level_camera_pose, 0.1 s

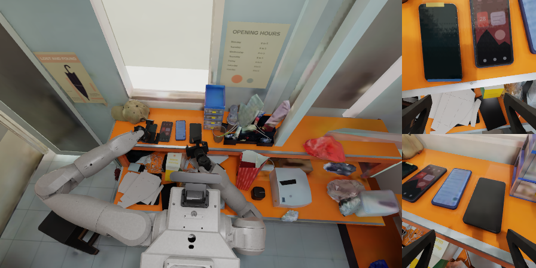R -20 1107 633, -28 44 85, 95 0 31, 88. L -294 1095 664, 8 91 40, 98 0 -19, 89. Camera 1536, 2 84 54, 100 -2 0
R495777408472544585595500531088 L427774416508591540598500481089

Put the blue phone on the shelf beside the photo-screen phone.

done
